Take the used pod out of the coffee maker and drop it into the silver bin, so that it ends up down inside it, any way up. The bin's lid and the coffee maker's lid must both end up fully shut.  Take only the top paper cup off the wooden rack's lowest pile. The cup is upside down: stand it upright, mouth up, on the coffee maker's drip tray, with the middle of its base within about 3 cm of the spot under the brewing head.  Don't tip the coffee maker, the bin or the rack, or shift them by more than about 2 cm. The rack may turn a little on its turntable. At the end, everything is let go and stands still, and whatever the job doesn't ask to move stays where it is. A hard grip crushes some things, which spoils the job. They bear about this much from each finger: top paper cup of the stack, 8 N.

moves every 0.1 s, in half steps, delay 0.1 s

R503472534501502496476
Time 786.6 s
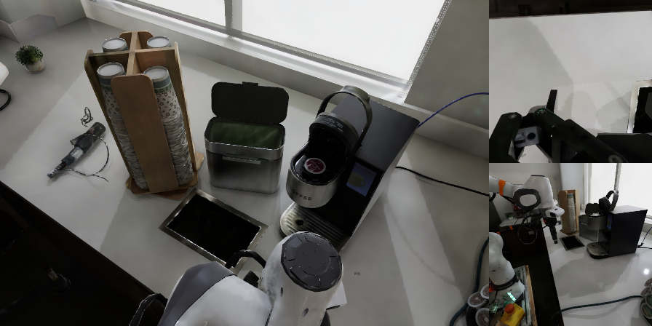C548 R510669299494599513420487559088e465579184

R507442566501504493476
R510418597501506490478
R511406614499506489488
R513406618496508489500
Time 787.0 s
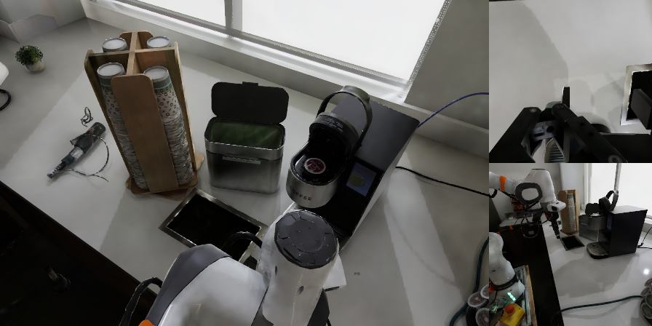C548 R511659309498599517420488560063e466577189

R514408617495508488500
R517408614493508489500
R520408613492508488500
R524408614492510488500
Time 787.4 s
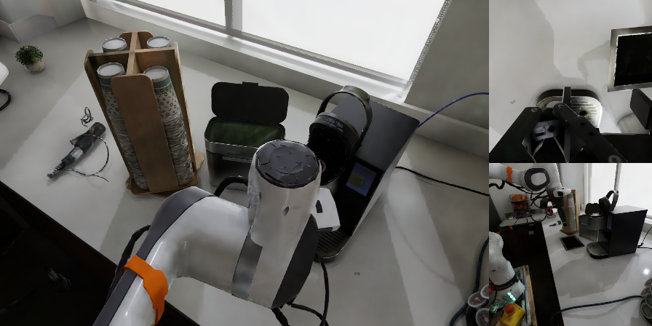C548 R512645327504598518421492561063e470572200

R528410615492510488500
R535426608493510489500
R541442600494508492500
R543454591495508493500
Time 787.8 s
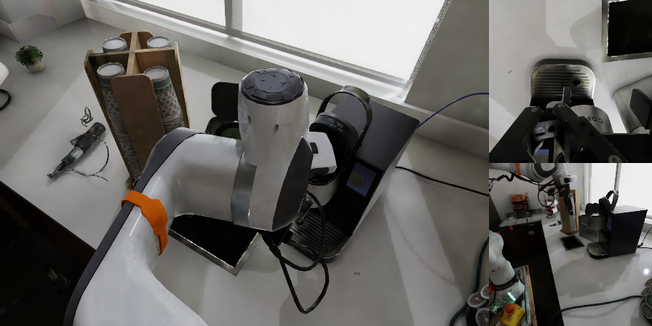C548 R515633343511598519423496563063e474570214

R551468585494506495500
R557476584494506495500
R560482581494506495500
R565492581495506496500
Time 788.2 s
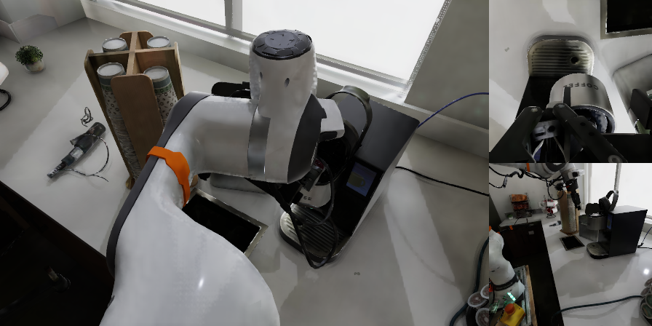C548 R521629355514597519423498564063e480569226

R568498581497504497500
R569504576496504499500
R566508571
R561512561
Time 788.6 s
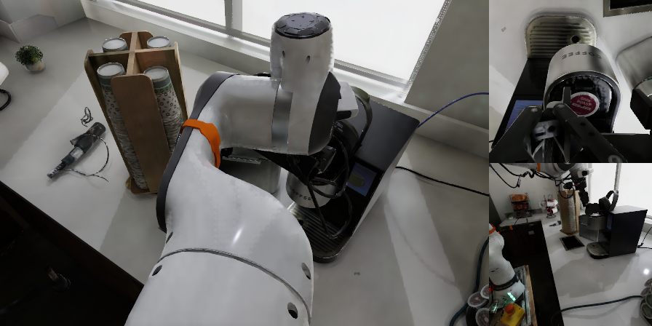C548 R530629366515597520424498565063e486571237

R551512551496502499500
R545510540
R532504524
R527506518
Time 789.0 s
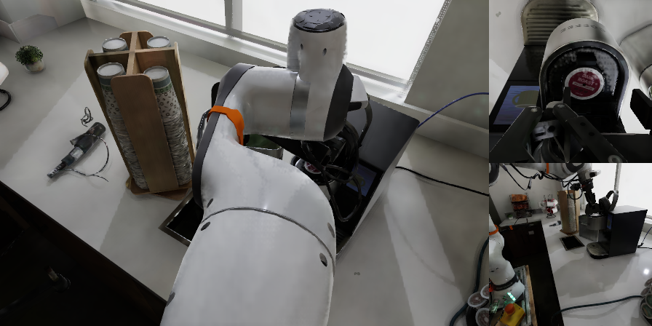C548 R535631373515597520425498566063e490573244

R522508511
R522510508
R522512505
R522512505
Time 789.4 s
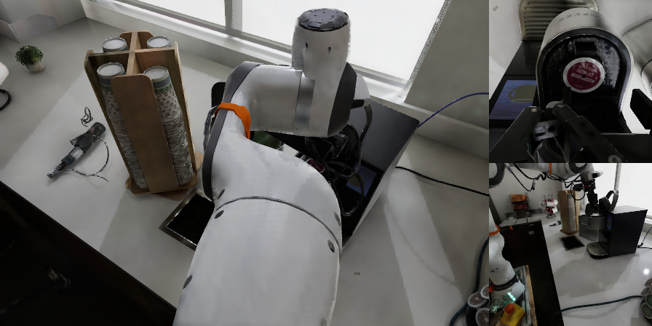C548 R538632376515597520425498566063e492575248

R523512507
R522512505
R519508503
R516504500
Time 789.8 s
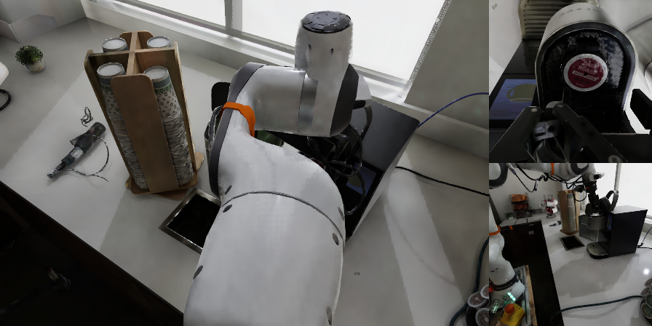C548 R539634378514597519425498566063e493576249

R514500499
R513500497
R512500495
R512500495
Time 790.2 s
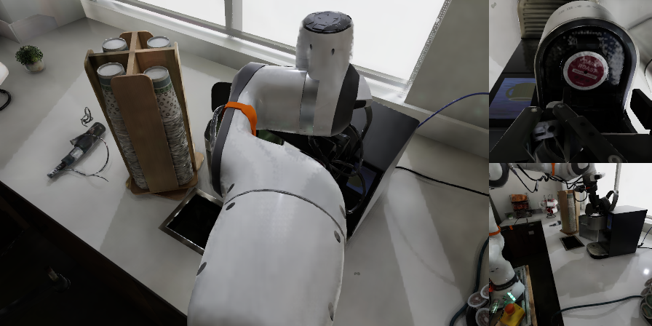C548 R539634378515597519425498566063e494576250

R509502495
R507502495
R503500497
hold
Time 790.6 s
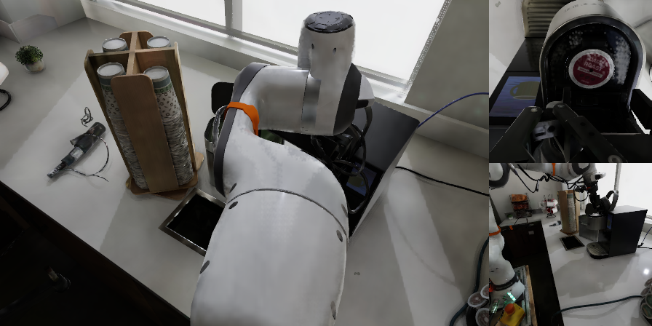C548 R541634377515597518425500566063e494576250

hold
hold
hold
hold
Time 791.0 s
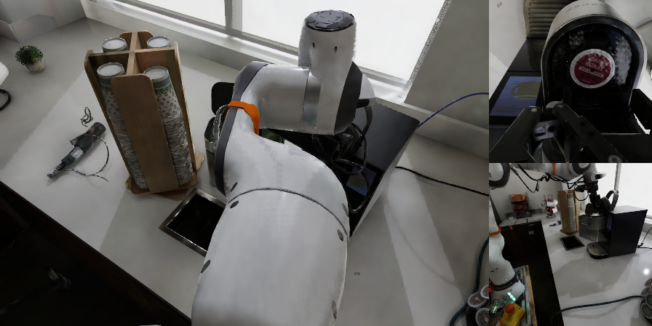C548 R541634377515597518425500566063e494576251

hold
R498514496
R498524493501498498500
R499526492
R499528492
R501526493
R502524494
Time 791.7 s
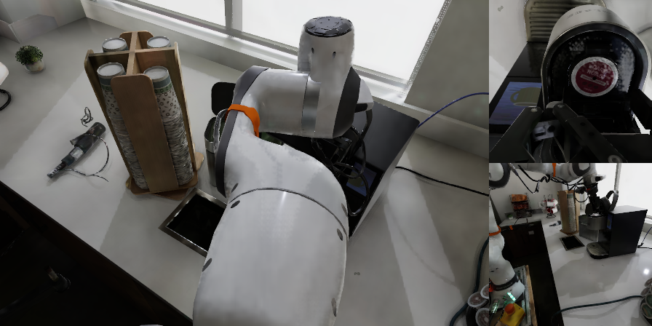C548 R541638376515598516424501565063e494576251

R502520494
R502520494
R502520494
R502518494
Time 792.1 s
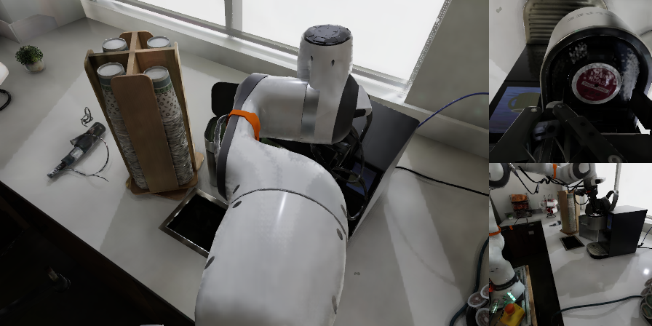C548 R541640376515598516424501565063e494576251

R502512494
R502506494
R501502496
R501500496
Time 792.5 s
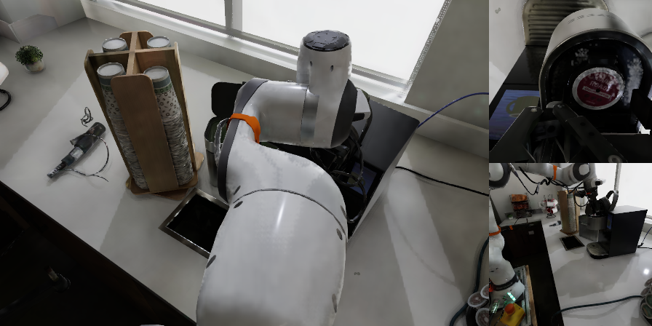C548 R541642376515598516424501565063e494576250

R499500492
R499500492
R499498492
R500498494
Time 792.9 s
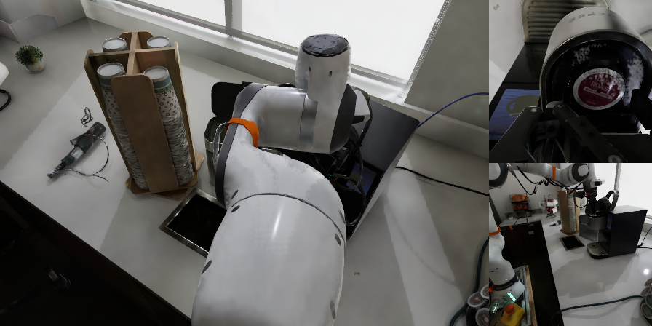C548 R541642376516597518424500565063e493575249

hold
hold
R502502504
R500502506
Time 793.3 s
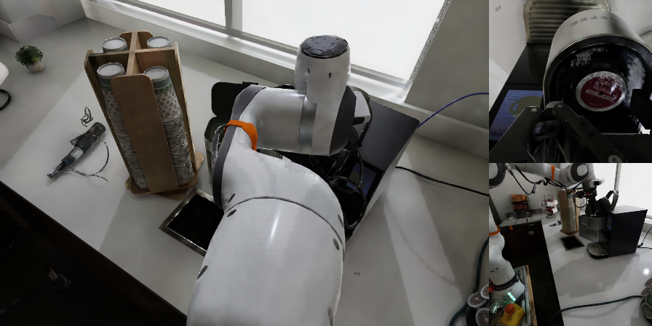C548 R541642375516597518424500565063e493575248

R500502506
R500502506
R500502506
R500502506
R500502506
R500502506
R500500506
R499500504
R499498504
R499496504
R499496504
hold
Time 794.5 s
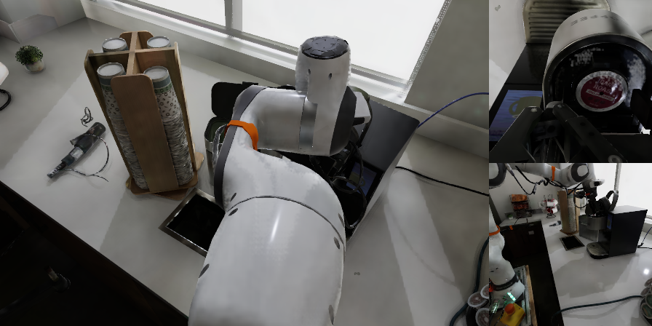C548 R541642375516597518424500565063e493575248

hold
R497500500499498502471
R498502499499498502471
R497502497499498502474
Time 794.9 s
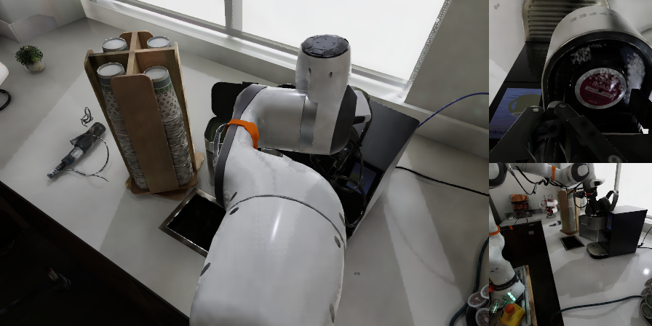C548 R541642376516597519424500565056e493575248

R497500497499498502484
R494500498499498502485
R494500498499498502485
R497500497499500502485
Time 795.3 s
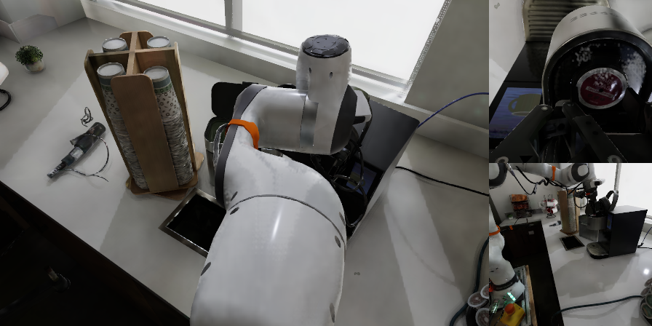C548 R541642376516597519424500565050e493575249

R497500497
R497500497
R497500497
R497500497
R497500497
R497500497
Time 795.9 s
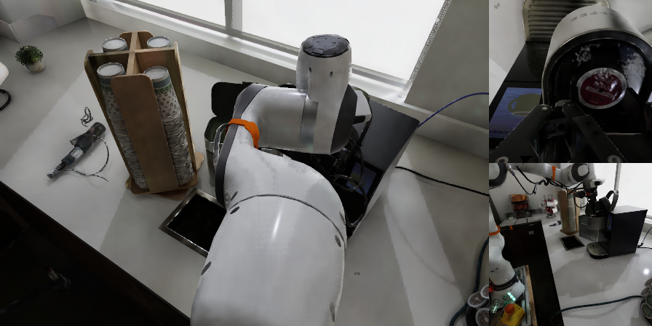C548 R541642376516597518424500565050e493575249

R497500497
R497500497
R497500497
R497500497
R497500497
R497500497
R497500497
R497486497
R497472497
R495446496501500498490
R494422495504498495490
R491402495505498494490
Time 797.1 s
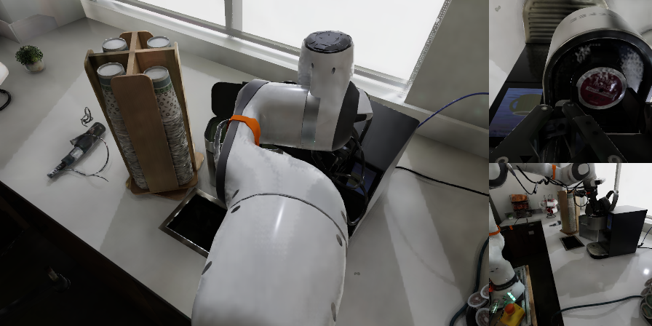C548 R541640375515597517424500565050e493575249

R493392496509498492490
R473410514513492490490
R454432530516486487490
R455460532516486487490
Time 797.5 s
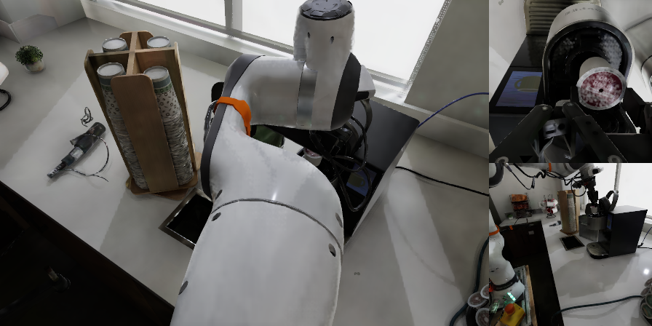C548 R537626376516596521423499564050e491574247

R451482543517484486490
R452494551519482484490
R449504554521480481490
R448512558522480480490
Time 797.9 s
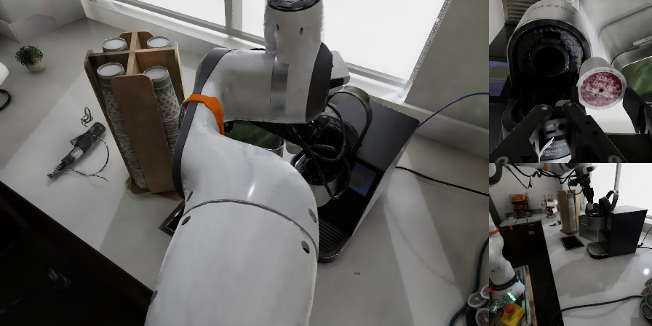C548 R524623383516594529417497556050e489574246

R448516558522478480490
R451518558522478480490
R456524562524478481490
R460532566524478481490
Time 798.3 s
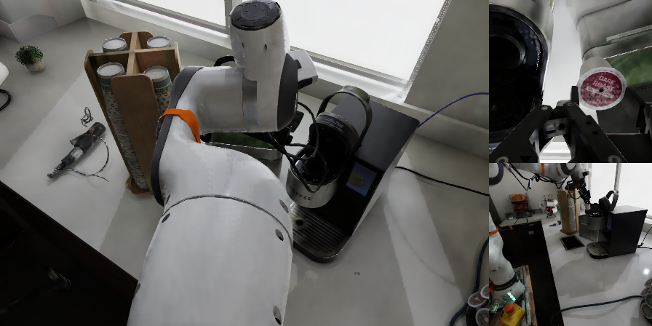C548 R514625390517591537412497547050e487574246

R465540570524478481490
R469550574523478482490
R475556576523478485490
R478560576522478487490
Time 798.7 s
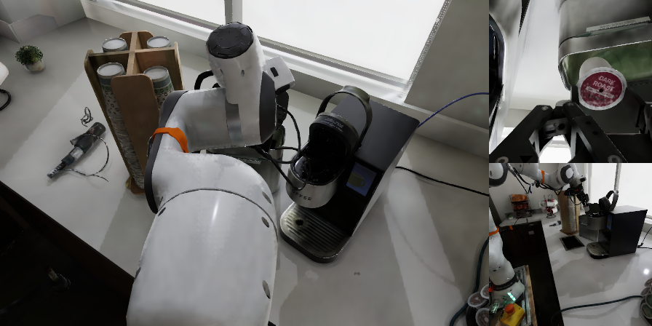C548 R506632399517587546408497538049e487575249

R481562578523478488490
R481562578523478488490
R481558573523480488490
R486542557519484490490
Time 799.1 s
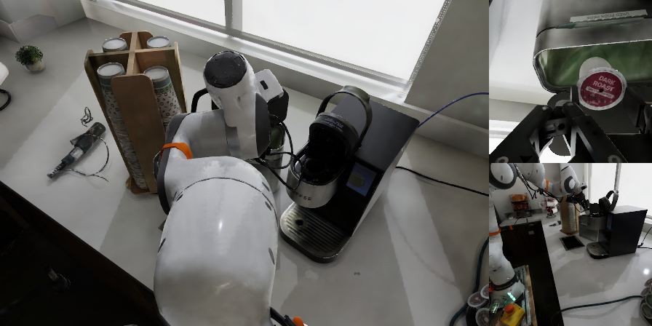C548 R501643410514582555404497528049e489578256

R489534548516486490490
R491524542515486492490
R492518540515488492490
R493514539515488492490
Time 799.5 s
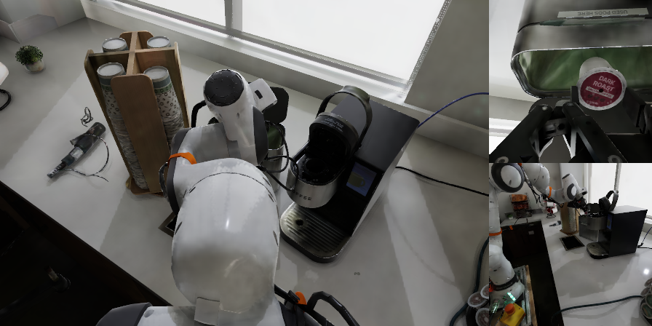C548 R499649415512580558403498523049e490581261

R495512537515490492490
R498508537515490492490
R500506534514492493490
R500504534514492493490
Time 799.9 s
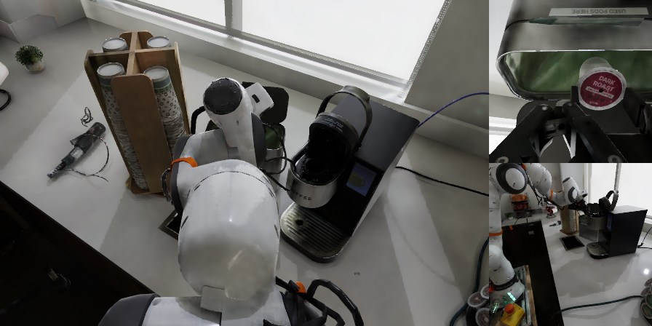C548 R497652417511579560402498520049e491582263

R500502531514492493490
R500502531514492493490
R501498527511492493490
R502496523511494493490
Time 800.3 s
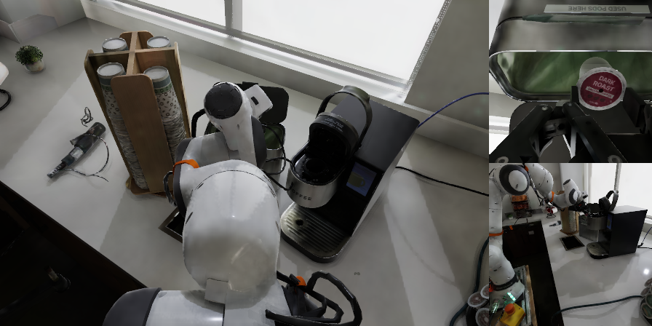C548 R496654419510578562402498519049e491584265

R505492519511494493490
R504490517511494493490
R504490517511496493490
R504490517511496493490
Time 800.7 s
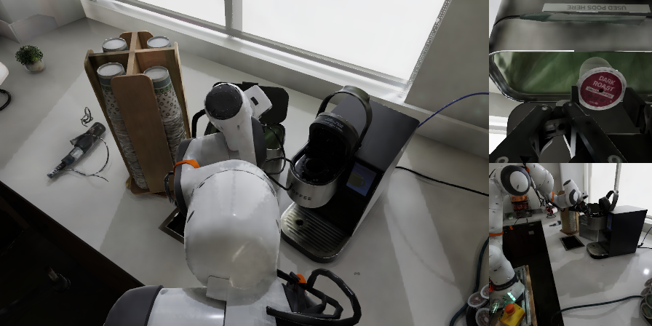C548 R497654420510577563402498518049e491584266

R503494513507496495490
R501496508
R499498504
R500496503
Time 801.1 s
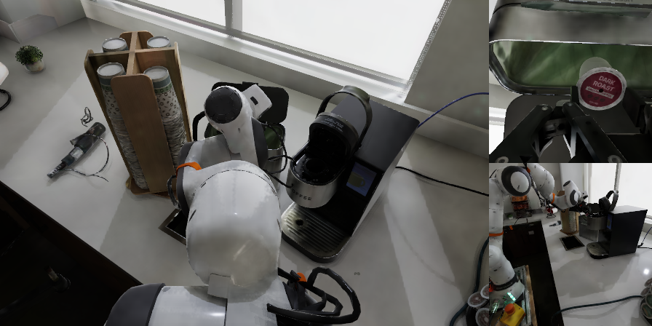C548 R497654422511575565401500516049e491584266

hold
hold
hold
hold
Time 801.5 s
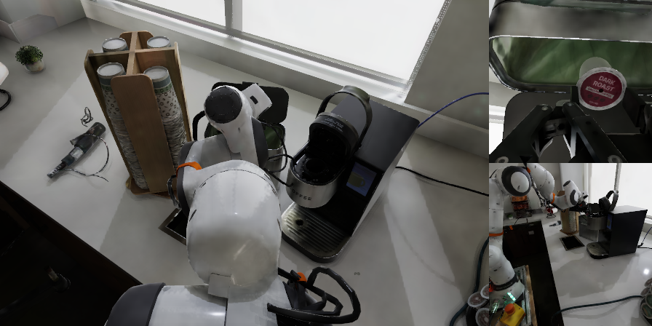C548 R497653422511575566401500516049e491585266

hold
R501502498500502500516
R501502498500502500516
R501502498500500500516
R500502497500500500509
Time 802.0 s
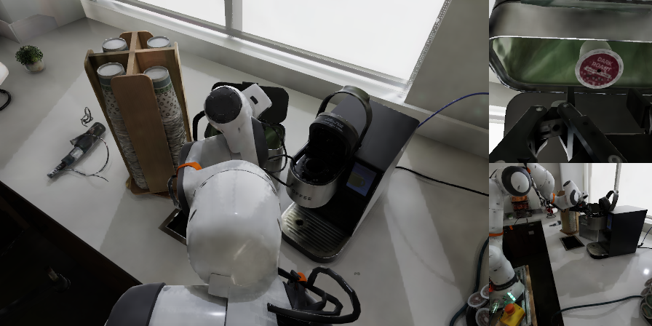C548 R497653422511575566401500516066e491585266

hold
hold
hold
hold
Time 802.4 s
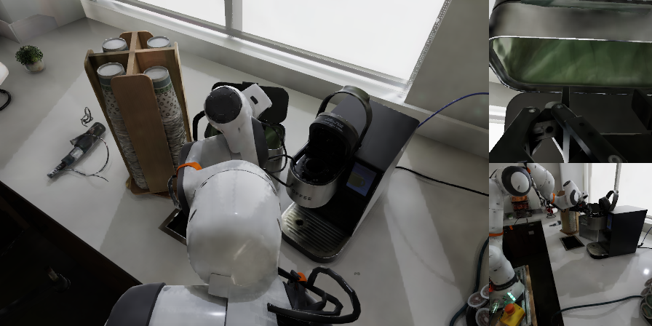C548 R497653422511575566401500516066e491585266

hold
hold
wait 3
R506484508503500500500
R514466517506500500500
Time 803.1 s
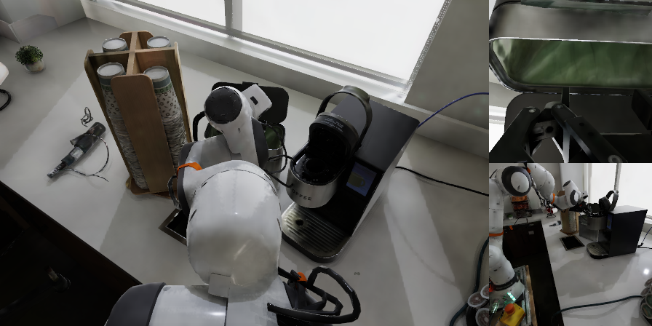C548 R497653422511575566401500516066e492585266

R532430540510500498500
R548400558513500497500
R558382577515500497500
R563382587515498497500
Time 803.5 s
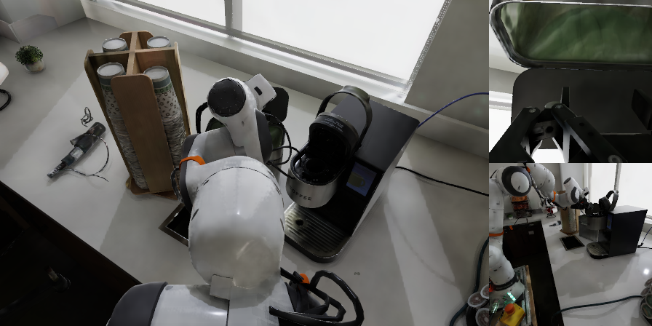C548 R502641427513569571401500517066e492586267

R552412596514498499500
R540440602511498499500
R527466598509496502500
R520492603507496501500
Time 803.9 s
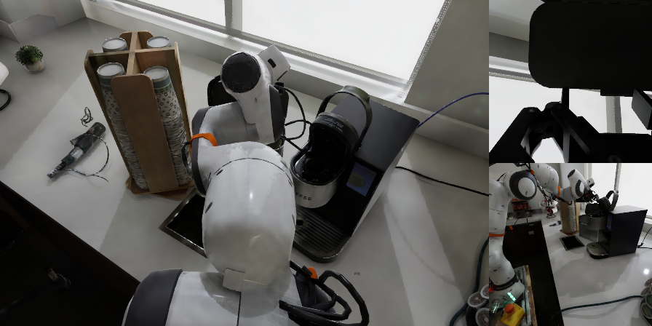C548 R509628439514562577402501518066e494592274

R518506609507496501500
R513510590
R512526578
R516538568
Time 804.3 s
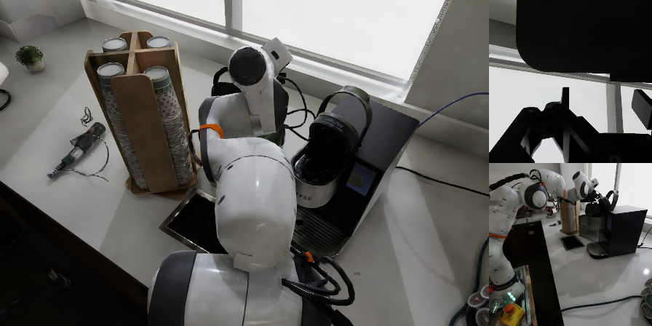C548 R510630451513559580401500517066e496602283

R514546548494500500500
R511548533490500502500
R507536504486500501500
R502518479485498503500
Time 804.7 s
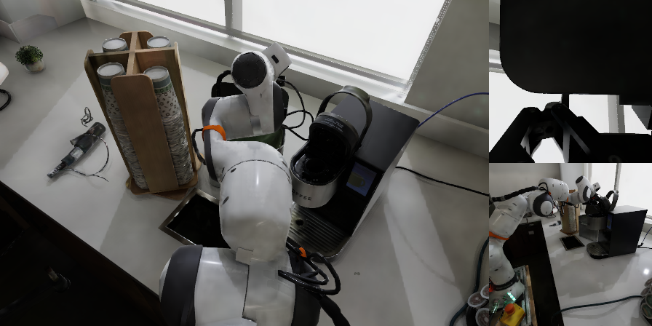C548 R511638456513561578401500517066e496610288

R498504449482498503500
R493502424479498503500
R490504406476498503500
R490508397476498503500
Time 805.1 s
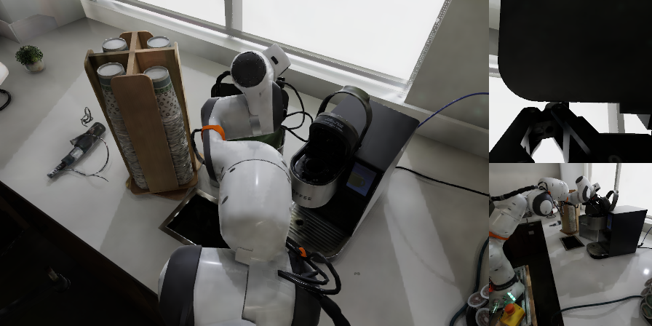C548 R511637453513562577401500517066e496608287

R488512399476498503500
R491514417481498505500
R492518425483500504500
R493518434486500504500
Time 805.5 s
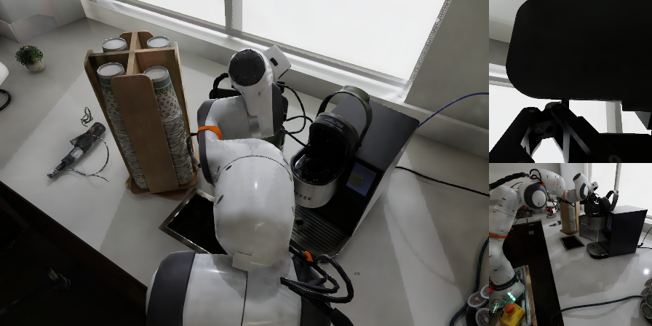C548 R510637444513567573401501517066e495598280

R491516440488500505500
R493512447491500505500
R494508451493500505500
R493506455495500506500
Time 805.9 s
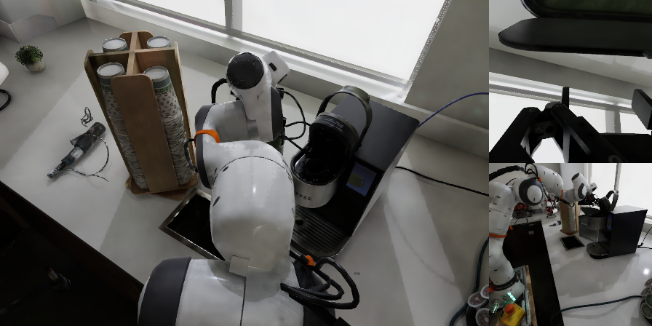C548 R509639439513570571401502516066e495594277

R492504457496500505500
R492502460498500506500
R494500466498500506500
R496498473498500506500
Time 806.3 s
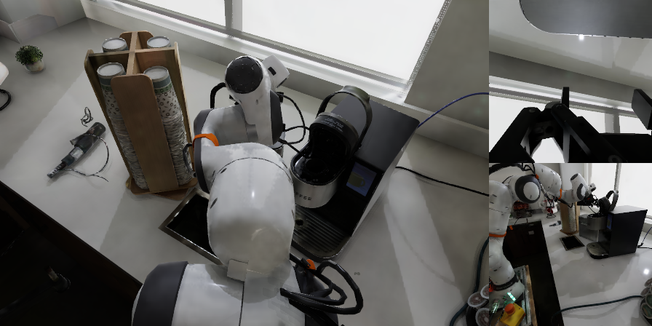C548 R508640436513570570401502516066e495592275

R498498477498500506500
R495496481498500506500
R496496483
R496496486
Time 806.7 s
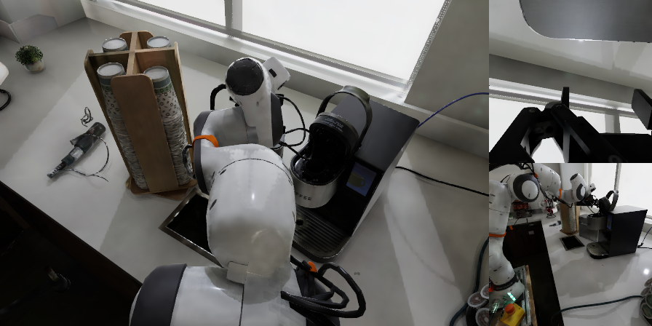C548 R508641435513570570401501517066e495591273

R498496490
R498500493
hold
hold
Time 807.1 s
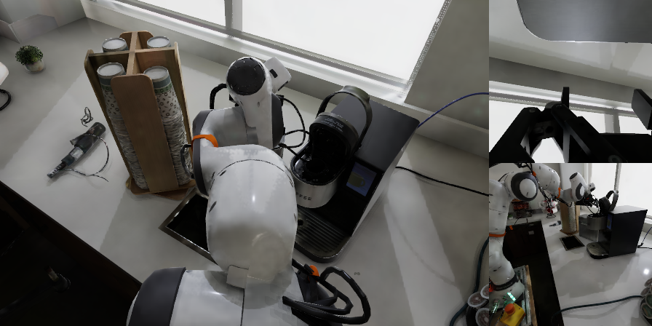C548 R508640433511571570401499517066e495589272

hold
hold
hold
hold
